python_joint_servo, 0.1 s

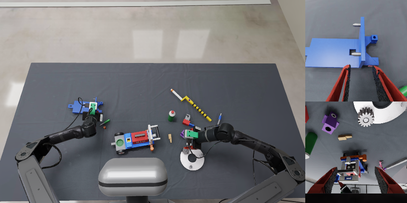R joints 28 111 -52 4 -48 -31, 359 -235 161, 11 61 -78, -99 12 -4, 74. L joints -17 140 -73 71 73 -74, 564 283 79, 71 12 -70, -3 -98 -19, 32. Camera 65 -30 1208, 45 -3 -89, -3 -100 2
right.servo_j([0.483, 1.931, -0.914, 0.073, -0.839, -0.541])
right.gripper.move(0.074)
left.servo_j([-0.290, 2.441, -1.278, 1.242, 1.280, -1.291])
left.gripper.move(0.032)

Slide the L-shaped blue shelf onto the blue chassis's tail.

right.gripper.move(0.075)
left.servo_j([-0.283, 2.470, -1.348, 1.243, 1.242, -1.277])
